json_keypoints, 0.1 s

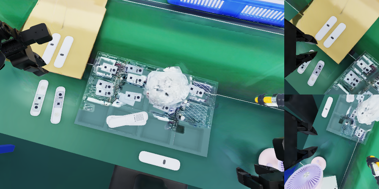R 215 -222 134, 16 7 -98, 37 -93 0, 49. L 390 550 64, 6 -2 -100, -77 -63 -3, 30. Camera 210 111 692, 27 6 -96, 25 -97 1
{"right": {"points": [195.6, -229.8, 252.4, 201.9, -190.1, 134.2, 227.6, -253.8, 134.1]}, "left": {"points": [383.0, 553.1, 183.7, 370.7, 534.4, 63.2, 409.3, 566.0, 64.7]}}

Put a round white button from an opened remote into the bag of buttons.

{"right": {"points": [195.6, -229.8, 252.4, 201.8, -189.9, 134.2, 227.7, -253.9, 134.1]}, "left": {"points": [364.4, 553.9, 183.6, 348.3, 538.4, 63.1, 391.3, 563.6, 64.5]}}
